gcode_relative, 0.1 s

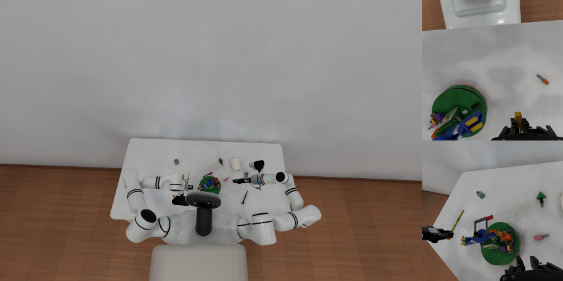R 322 -183 182, 20 66 -72, 46 -71 -53, 18. L 283 115 147, 25 -7 -96, 8 100 -5, 11. Camera -149 -22 1473, 50 0 -86, 1 -100 1

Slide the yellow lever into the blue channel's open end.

T1 G91 G1 X2.3 Y6.2 Z2.9 A1.7 B0.3 C-1.2 S19.0
T2 G91 G1 X1.8 Y-3.2 Z13.1 A-0.5 B-0.4 C-1.0 S0.0
